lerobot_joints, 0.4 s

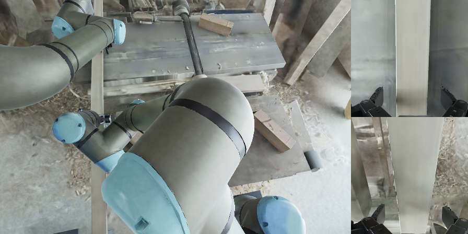R joints 132 -51 109 -170 -112 42, 462 162 19, 50 -3 -87, 6 100 0, 87. L joints 69 -36 63 -121 -89 -17, 802 148 16, 6 0 -100, 5 100 0, 88. Camera 66 1 799, 41 -17 -90, -19 -98 10
{"right_j1.pos": 132.4, "right_j2.pos": -51.3, "right_j3.pos": 109.3, "right_j4.pos": -170.0, "right_j5.pos": -111.7, "right_j6.pos": 42.1, "right_grip.pos": 100, "left_j1.pos": 69.0, "left_j2.pos": -35.6, "left_j3.pos": 63.4, "left_j4.pos": -121.4, "left_j5.pos": -89.4, "left_j6.pos": -17.0, "left_grip.pos": 100}

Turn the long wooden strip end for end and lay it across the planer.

{"right_j1.pos": 132.4, "right_j2.pos": -51.3, "right_j3.pos": 109.3, "right_j4.pos": -170.0, "right_j5.pos": -111.7, "right_j6.pos": 42.1, "right_grip.pos": 33, "left_j1.pos": 69.0, "left_j2.pos": -35.7, "left_j3.pos": 63.5, "left_j4.pos": -121.4, "left_j5.pos": -89.4, "left_j6.pos": -17.0, "left_grip.pos": 36}
